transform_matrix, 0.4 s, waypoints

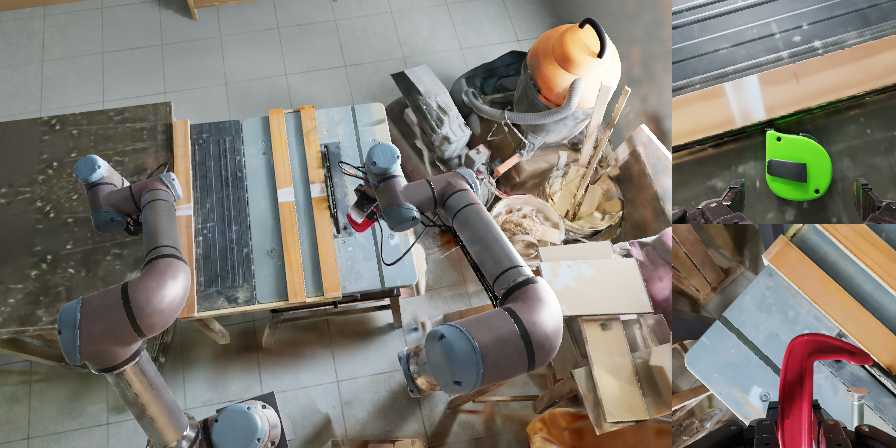R 428 -177 175, -3 0 -100, 85 53 -2, 28. L 668 448 54, -6 -13 -99, -90 43 0, 88. Camera -69 95 1512, 35 -11 -93, -30 -95 0
right matrix: -0.531 0.847 -0.026 0.428 0.847 0.531 -0.003 -0.177 0.011 -0.024 -1.000 0.175; gripper: 0.028
left matrix: -0.427 -0.902 -0.062 0.668 -0.892 0.432 -0.130 0.448 0.144 0.000 -0.990 0.054; gripper: 0.088

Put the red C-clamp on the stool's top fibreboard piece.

right matrix: -0.497 0.867 -0.044 0.331 0.867 0.497 -0.001 -0.333 0.021 -0.039 -0.999 0.184; gripper: 0.000
